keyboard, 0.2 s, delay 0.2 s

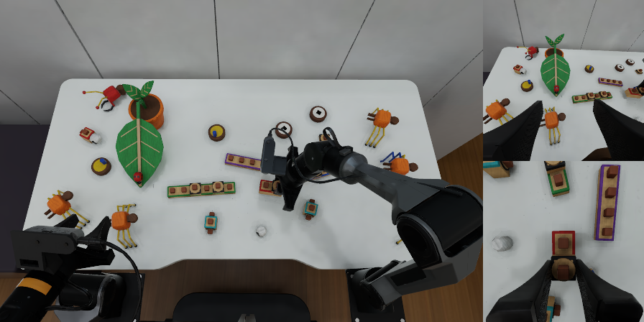R 106 781 250, -28 96 1, 14 3 99, 30. L -283 585 114, 15 53 83, 99 -13 -9, 62. Camera 854, 1 93 38, 100 -1 0

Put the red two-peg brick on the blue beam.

R> a1 r18 s3 k2 e7 j2 x30 L> d13 r3 w4 k3 e1 l5 x1
